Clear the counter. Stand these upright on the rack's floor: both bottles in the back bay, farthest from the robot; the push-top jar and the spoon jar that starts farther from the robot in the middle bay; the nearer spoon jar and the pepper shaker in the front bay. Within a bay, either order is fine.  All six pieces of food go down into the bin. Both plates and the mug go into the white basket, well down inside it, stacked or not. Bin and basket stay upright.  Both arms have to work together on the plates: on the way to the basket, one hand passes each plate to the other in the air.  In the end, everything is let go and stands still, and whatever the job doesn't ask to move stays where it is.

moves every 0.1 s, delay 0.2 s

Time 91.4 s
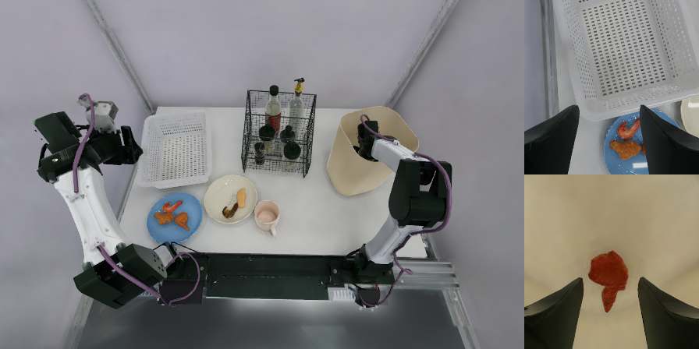C559 R586701370517595527586499450051 L399638360509556582599499490056

R507470508509500493500
R510452511513500490500
R513436514517500488500
R513424514517500487500
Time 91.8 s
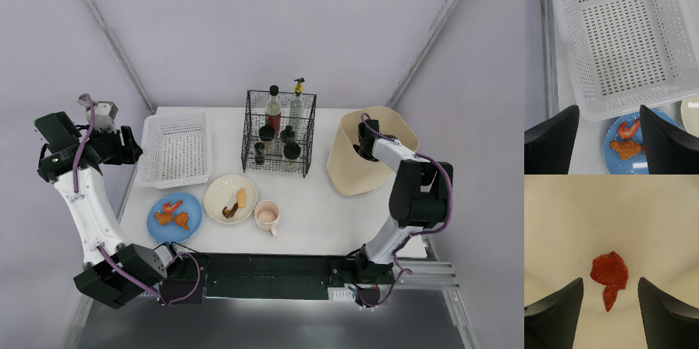C559 R586698371518594530586500449051 L399638360509556582599499490056

R511421509514499487500
R508418503510499489500
R506417498506499490500
R505414494508500489500
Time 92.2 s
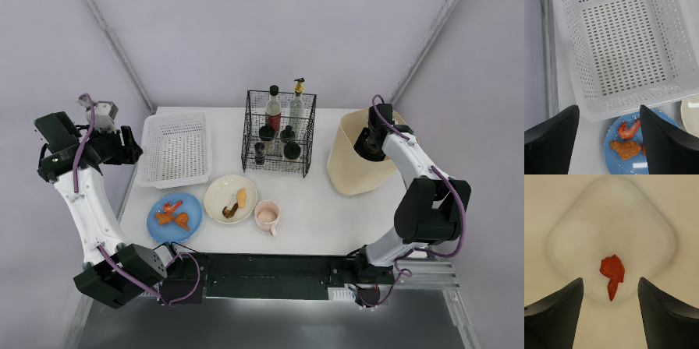C559 R589676376526585546586502449051 L399638360509556582599499490056

R504413492510500488500
R502415487512500486500
R502414487514501485500
R501426486512501487500
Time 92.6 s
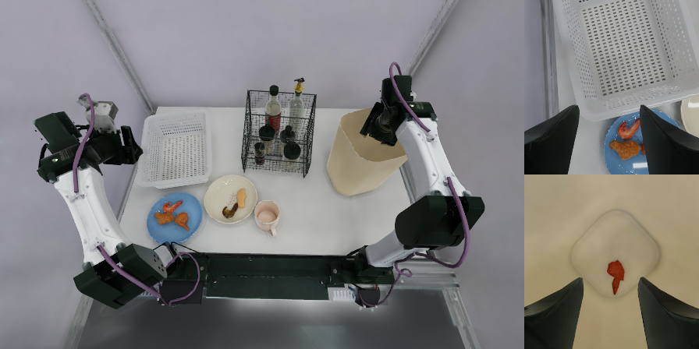C559 R590648379531576557586503449051 L399638360509556582599499490056

R501439486509502489500
R491460482503502492500
R480474480498501494500
R458499481494499497500
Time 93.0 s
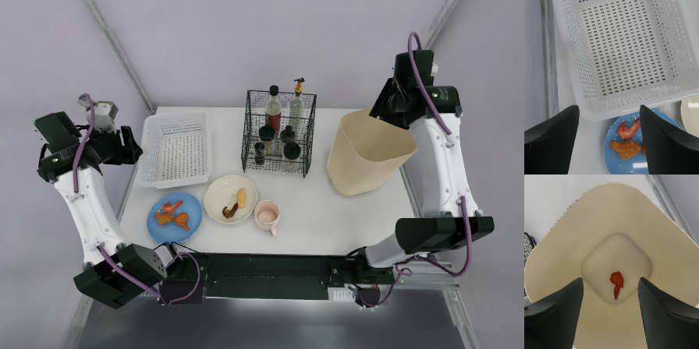C559 R588623376537563568587503450051 L399638360509556582599499490056

R444519483492498499500
R434539483489498500500
R431547483489498500500
R430551483489499500500
